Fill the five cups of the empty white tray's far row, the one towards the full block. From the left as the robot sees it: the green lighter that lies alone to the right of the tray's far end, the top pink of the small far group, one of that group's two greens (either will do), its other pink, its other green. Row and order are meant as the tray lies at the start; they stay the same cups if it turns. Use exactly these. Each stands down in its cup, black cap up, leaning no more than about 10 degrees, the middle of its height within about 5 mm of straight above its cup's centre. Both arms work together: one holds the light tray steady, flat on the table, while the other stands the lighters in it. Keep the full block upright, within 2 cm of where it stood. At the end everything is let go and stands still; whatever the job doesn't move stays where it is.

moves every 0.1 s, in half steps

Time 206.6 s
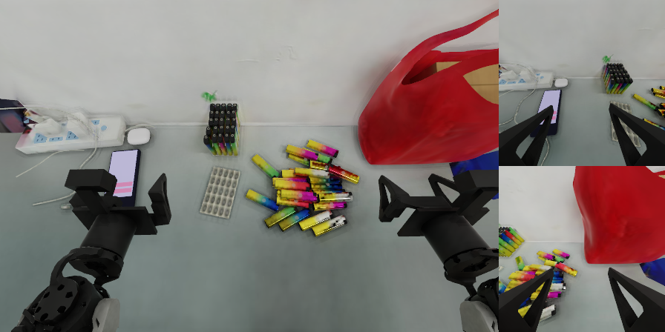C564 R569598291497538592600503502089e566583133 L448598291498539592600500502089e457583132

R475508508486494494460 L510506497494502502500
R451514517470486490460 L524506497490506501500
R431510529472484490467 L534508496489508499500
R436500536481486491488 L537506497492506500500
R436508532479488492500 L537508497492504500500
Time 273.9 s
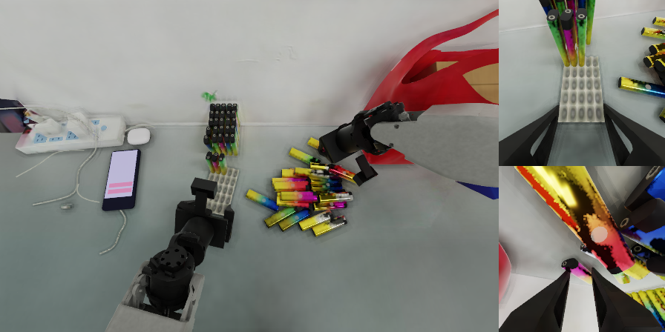C564 R548633326482593533412500452035e633538243 L478632288515570570598501479069e451587143

R502502499500500500493 L501504496
R502502499500500500493 L501504496
R504502499499502498493 L501502498
R502502499499502498493 L501504498
R502502501499500498493 L501504498
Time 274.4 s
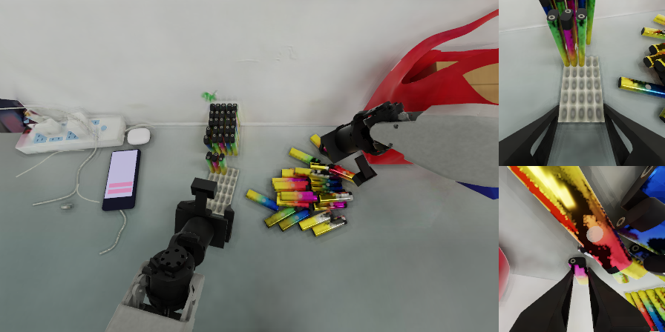C564 R547633326482593533412499453023e633539243 L478632288515570570598501479069e451587143

R502502501500500500495 L501504496
R504502501500500500495e500508494 L501504496
R504502501500500500507 L501502498
R503504497 L501504496
L501504498
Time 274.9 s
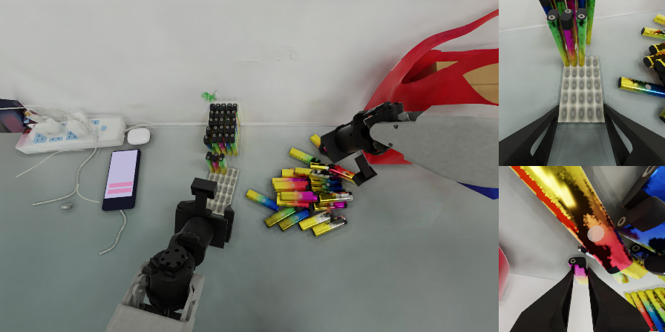C564 R547633326482593533412499452023e633539243 L478632288515570570598501479069e451587143

L501504498
L501502498
L501504496
L499504496
L501502498
R497482497500500500490 L501504498
R492464494 L501504498
R473442485497502518490 L501504496
R452426481496502537490 L501504496
R444428481496502543490 L501504498
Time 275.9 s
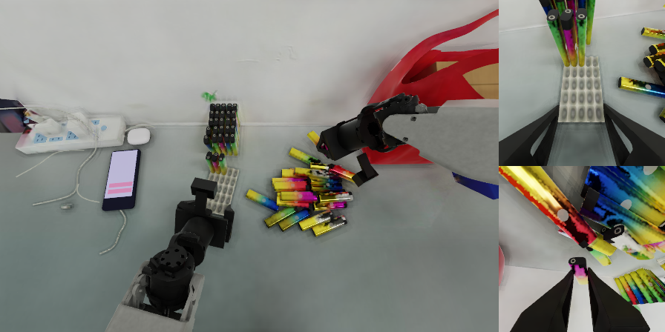C564 R543625323473591531412490453023e636538241 L478632288515570570598501479069e451587143

R447442476493502540490 L501504498
R435454472491502540490 L501504498
R429462465491502540490 L499504496
R451476475493500525490 L501502496
R447478478493498525490 L501502498
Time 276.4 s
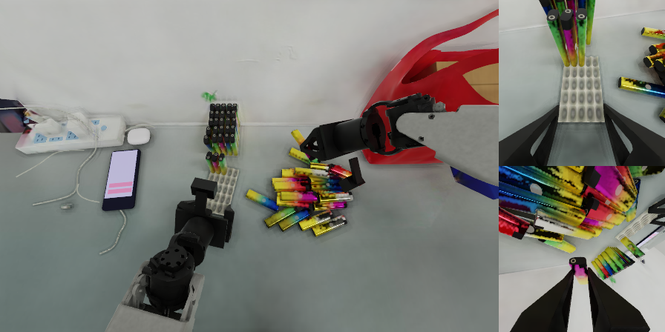C564 R529615316446580526419459457023e639539237 L478632288515570570598501479069e451587143

R435470480491500534490 L501504498
R445472485494500527490 L501504496
R442482480491498526490 L501504496
R428482478489498533490 L501502498
R442486480492498528490 L501504498
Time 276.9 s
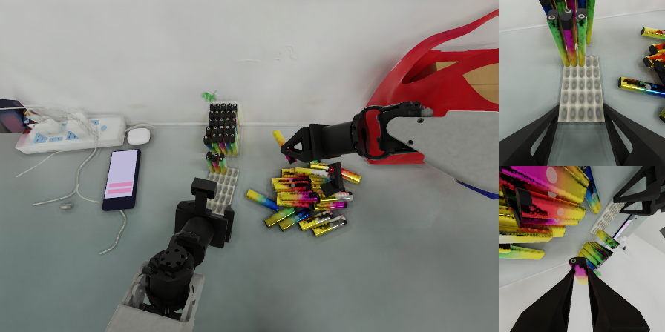C564 R516611312428566521432438461023e637542236 L478632288515570570598501479069e451587143

R470490490472522519490 L501504498
R489488499468528512490 L501504496
R495488504458536515490 L501504496
R493492496464528513490 L501504496
R491494497458536515490 L501502498
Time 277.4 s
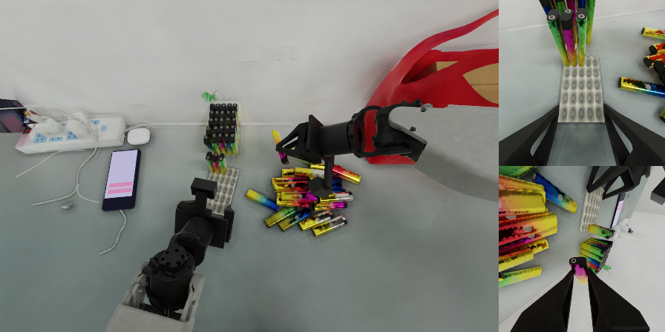C564 R515611312427565520434425502023e635547234 L478632288515570570598501479069e451587143

R491494497466528512490 L501504498
R488492495457536517490e490528482 L501504496
R492488500467530514490e491522484 L501502498
R491492497453540516490 L501504498
R491498490433554520490 L501504496
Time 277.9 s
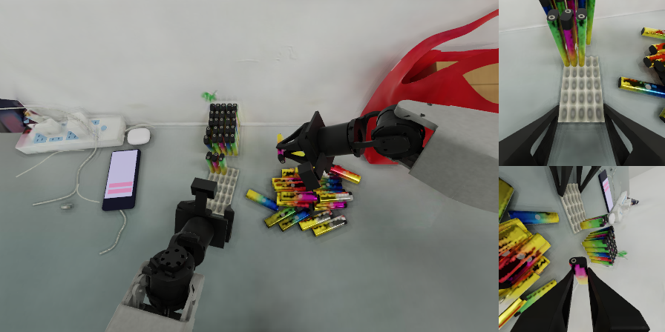C564 R515611312426564520448427544022e634551231 L478632288515570570598501479069e451587143

R489492497422566526490 L499504496
R489492497422568526490 L501504496
R489496493422566524490 L501502498
R489498493424564525490e471552461 L501504498
R489496493426564524490e464558457 L501504498
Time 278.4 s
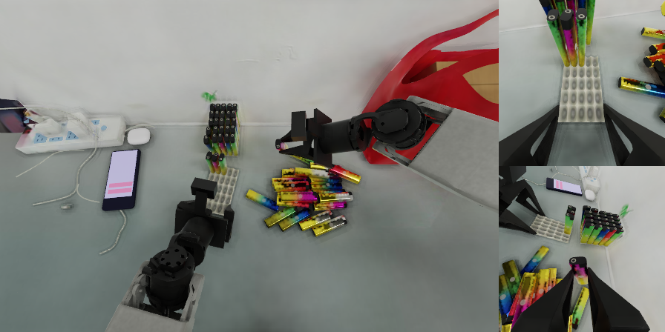C564 R515609314426564521512481598022e629560224 L478632288515570570598501479069e451587143

R487500491420566526490 L501504496
R456502478447534531490 L501504496
R426498470475506535490 L501504496
R440494481491498526490 L501504496
R440494487491498526490 L501502498
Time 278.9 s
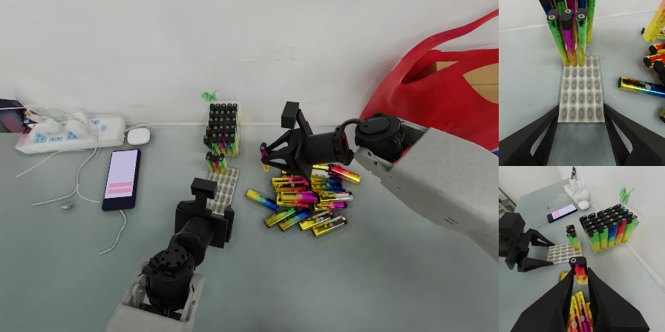C564 R505611308416553515530522593022e619571217 L478632288515570570598501479069e451587143

R440492495490498530490 L501504498
R450492500493500525490 L501504496
R451498496494498521490 L501504496
R460502498493498519490 L501504498
R466504506493500519490e458522498 L501504498
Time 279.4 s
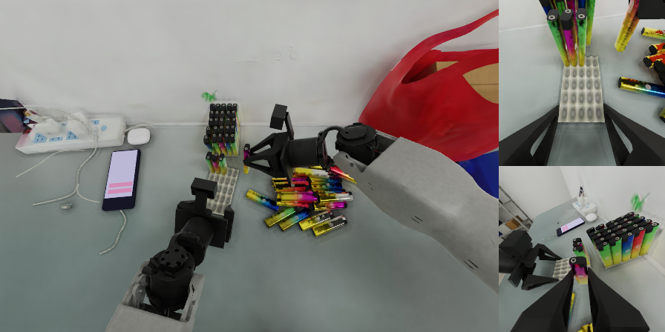C564 R496612308409539511525532591022e611576217 L478632288515570570598501479069e451587143

R468500504494500516490e461520497 L501504496
R471500502496500514490 L501502496
R480492504499500511490 L499504496
R486494508 L501504498
R488496510 L501504498
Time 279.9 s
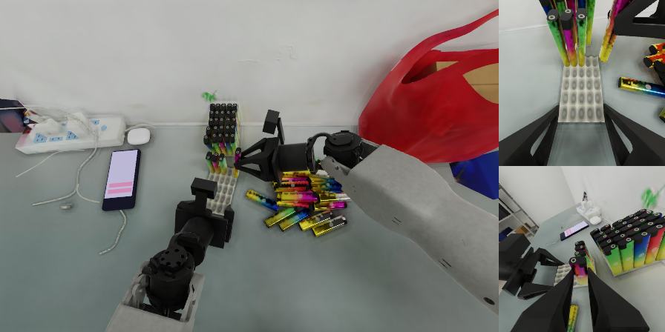C564 R490615307405532508521538590022e605579216 L478632288515570570598501479069e451587143

R486498510 L501502498
R486498510 L501504496
R488496508 L501504496
R492490509 L501504498
R497484509 L501504498
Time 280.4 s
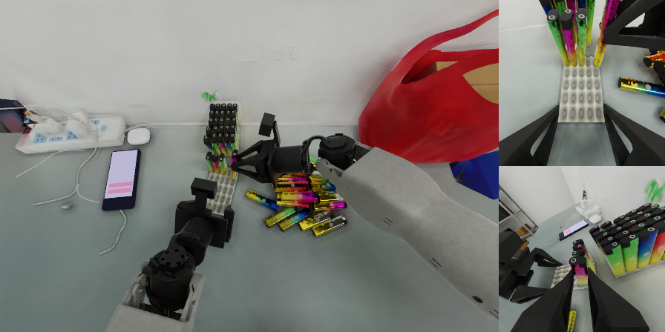C564 R488617307405531508521539590022e603579217 L478632288515570570598501479069e451587143

R498486509 L501502496
R498486509 L501504496
R498490507 L501504496
R497492505 L499504498
R499494502 L501504498
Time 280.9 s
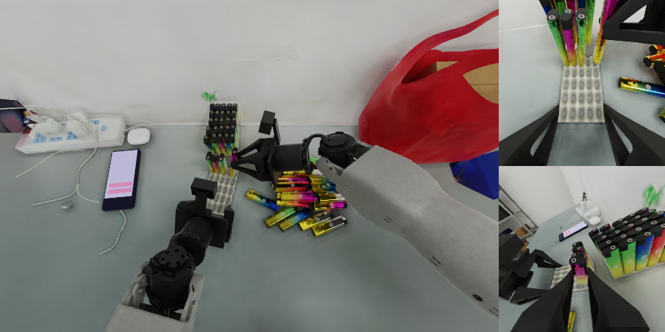C564 R488616308405531509521538590022e603579217 L478632288515570570598501479069e451587143

L501504498
L501504496
L501504496
L501504498
R492508500505498494490 L501502498
R486518502509498487490 L501504496
R487518504508498491490 L501504496
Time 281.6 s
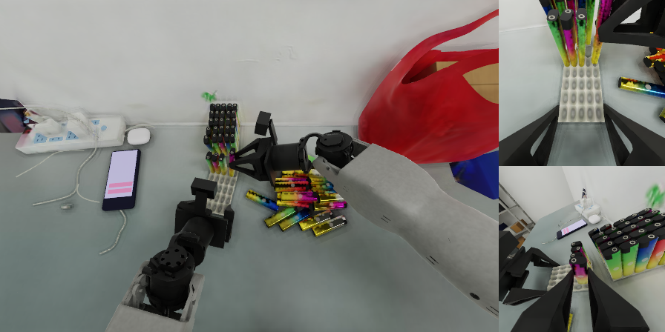C564 R487617308406534509521534592022e602579218 L478632288515570570598501479069e451587143

R490514503505500496490 L501504498
R499518504 L501502498
R501522502 L501504496
R502518506504500499490 L501504498
R501512510508500498490 L501504496
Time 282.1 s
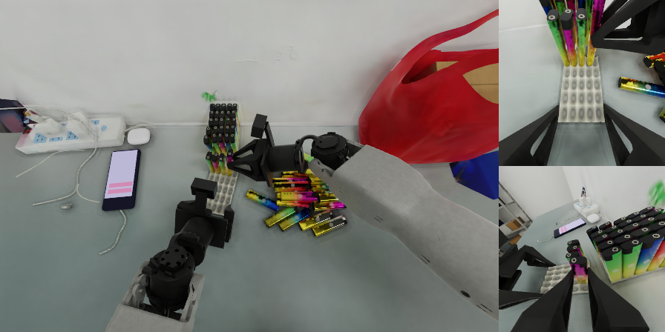C564 R486620309407534510521530593022e601579219 L478632288515570570598501479069e451587143

R501510510515500495490 L499502498
R502510508525500492490 L499504498
R501510498521500494490 L501504496
R502508493517502495490 L501502498
R503508489513502496490 L501504498
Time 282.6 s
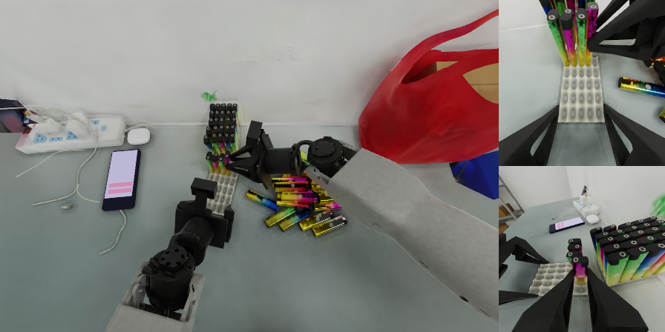C564 R485621309408536516522513597021e602579218 L478632288515570570598501479069e451587143

R503508491510502497490 L501504496
R502506493 L501504496
R503504497 L501504498
R504504499 L501504498
R503506497 L501504496
R504506499 L501502496
R504506499 L501504498
R502504499 L501504498
